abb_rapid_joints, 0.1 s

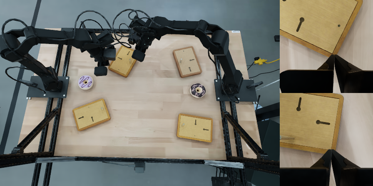R joints -23 129 105 -44 -3 -7, 210 18 61, 10 34 -93, 96 -29 -1, 0. L joints 28 89 52 -40 7 27, 120 183 57, 0 -24 -97, -100 1 0, 0. Camera -299 -6 884, 30 1 -95, 2 -100 -1
T_ROB_R: MoveAbsJ [-23.2,129.3,104.7,-44.1,-3.1,-7.5], vmax, fine, tool0;
T_ROB_R: g_MoveTo 0.0;
T_ROB_L: MoveAbsJ [28.2,89.3,51.7,-39.6,6.6,26.8], vmax, fine, tool0;
T_ROB_L: g_MoveTo 0.0;

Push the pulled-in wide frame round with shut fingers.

T_ROB_R: MoveAbsJ [-23.9,130.2,106.5,-45.0,-3.3,-8.5], vmax, fine, tool0;
T_ROB_L: MoveAbsJ [26.5,89.2,52.1,-40.7,5.9,25.3], vmax, fine, tool0;
